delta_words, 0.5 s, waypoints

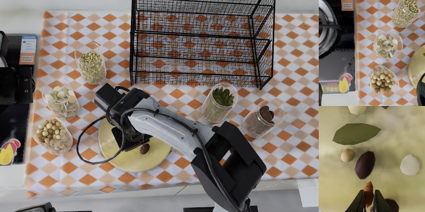R -8 830 222, 3 100 -3, 89 -1 45, 12. L -273 579 268, 0 90 44, 100 -2 3, 98. Camera 878, 7 93 37, 100 -7 0

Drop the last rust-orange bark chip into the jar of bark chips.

R right 100 up 130 tipaway 1 tipleft 1 close 6 L right 0
